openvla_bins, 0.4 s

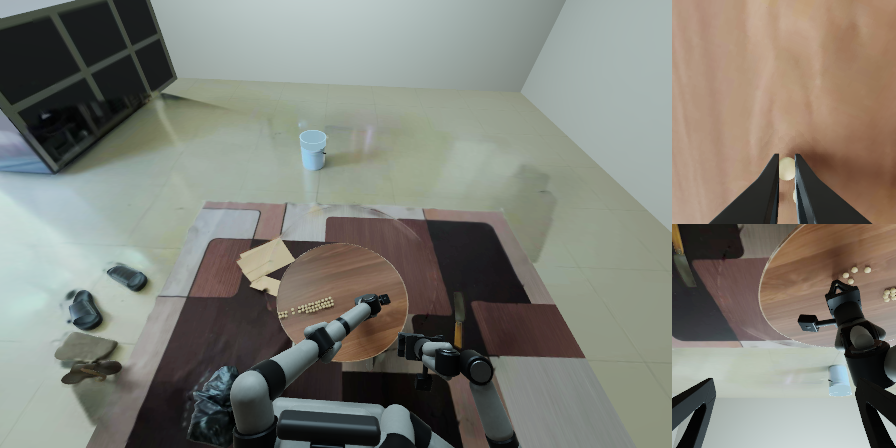R 250 365 884, 3 15 99, -100 -7 4, 89. L 131 403 1275, 6 58 81, 33 76 -56, 9. Camera 1218, 4 -69 -72

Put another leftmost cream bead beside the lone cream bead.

128 128 128 128 128 128 252 128 129 128 129 129 129 79
